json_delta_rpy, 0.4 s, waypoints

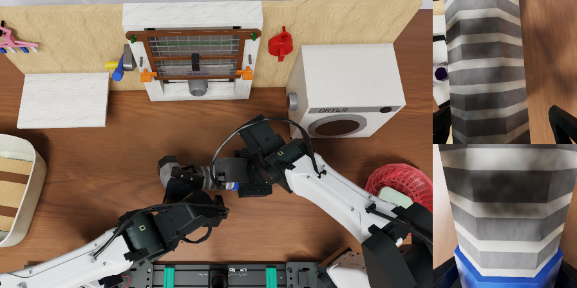R 225 -49 75, 8 35 -93, 99 8 12, 58. L 203 67 114, 70 -18 -70, -65 24 -72, 81. Camera 13 8 914, 33 0 -94, 0 -100 0

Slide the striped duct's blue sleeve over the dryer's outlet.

{"right": {"position": {"x": 1.1, "y": 0.5, "z": 1.2}, "rotation": {"roll": 0.4, "pitch": -0.5, "yaw": 0.1}, "grip": 0.19}, "left": {"position": {"x": -32.2, "y": 5.0, "z": 41.4}, "rotation": {"roll": -3.0, "pitch": -1.5, "yaw": 1.1}}}
